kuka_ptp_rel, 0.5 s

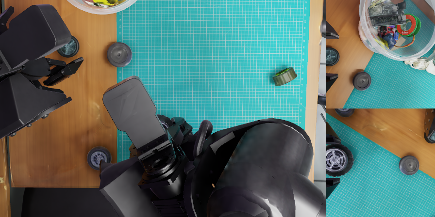R joints -25 -15 57 -82 -84 65 -55, 333 -4 43, 15 8 -99, 51 -86 0, 52. L joints -26 33 -53 -81 13 42 -32, 467 139 42, 25 -43 -87, -87 -50 0, 55. Camera 453 6 712, -12 -2 -99, 1 -100 2

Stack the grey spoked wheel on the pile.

R: PTP_REL {A1 -4.77, A2 -2.91, A3 -3.14, A4 3.93, A5 -5.84, A6 7.73, A7 0.04}
R: GRIP(53.1)
L: PTP_REL {A1 0.09, A2 -1.95, A3 -0.65, A4 4.88, A5 -0.92, A6 -3.51, A7 0.20}
L: GRIP(53.8)
